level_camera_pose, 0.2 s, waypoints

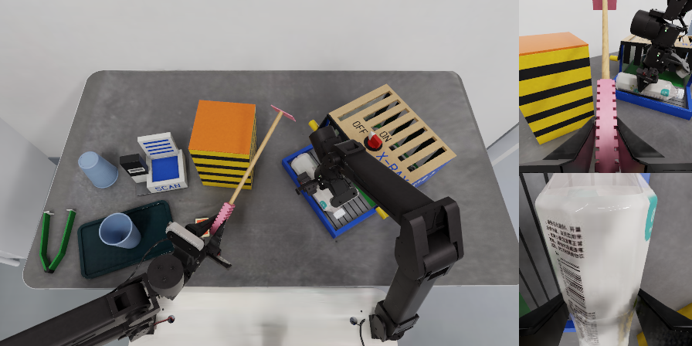R 162 829 371, -11 98 18, -87 -1 -49, 59. L -92 703 210, 53 25 81, 84 1 -55, 18. Camera 893, 0 90 43, 100 0 0
R541707343489598518413499451059 L477676303553525581584501445018

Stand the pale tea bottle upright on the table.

R539695343488597521413500451018 L477676303553525581584501445000
